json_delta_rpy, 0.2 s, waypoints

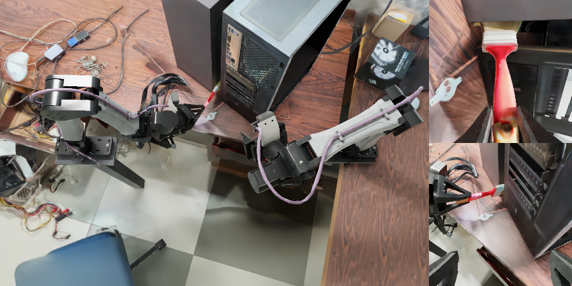R -5 -117 222, 77 39 -51, 45 -89 0, 74. L 121 55 84, 60 -72 -35, 19 -29 94, 19. Camera -287 -6 979, 30 1 -95, 1 -100 -1

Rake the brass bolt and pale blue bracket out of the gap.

{"right": {"position": {"x": 0.1, "y": 0.0, "z": 0.1}, "grip": 0.84}, "left": {"position": {"x": 18.8, "y": -15.0, "z": 16.3}, "rotation": {"roll": -1.6, "pitch": 3.5, "yaw": -5.4}, "grip": 0.00}}
